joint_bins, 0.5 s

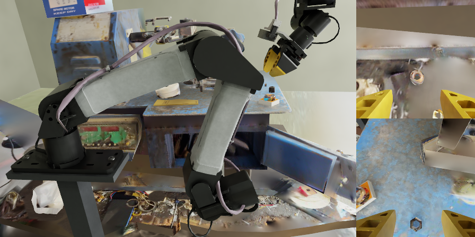R joints 12 136 111 -66 -45 -92, 417 -100 328, -17 69 -70, 97 23 -1, 44. L joints -76 166 54 37 -55 -69, 203 63 42, 83 4 -55, 3 -100 -3, 45. Camera -409 4 545, 90 19 -40, 17 -98 -9

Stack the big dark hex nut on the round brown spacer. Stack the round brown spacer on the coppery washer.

126 134 110 149 128 125 116 147 142 137 157 134 158 123
